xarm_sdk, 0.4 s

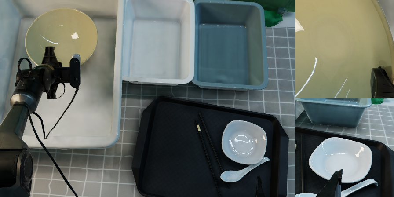R 176 -282 125, 94 9 -33, 12 -99 7, 100. L 460 338 79, 54 3 -84, -84 -5 -54, 5. Camera 14 36 1015, 37 3 -93, 8 -100 0
right.set_servo_cartesian([176.4, -281.5, 125.3, 167.7, -70.6, 18.2])
right.set_gripper_position(850)
left.set_servo_cartesian([459.8, 338.4, 79.0, -147.5, -0.1, -86.9])
left.set_gripper_position(42)

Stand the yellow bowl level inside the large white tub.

left.set_servo_cartesian([460.9, 339.0, 79.8, -147.0, -0.2, -86.7])
left.set_gripper_position(0)
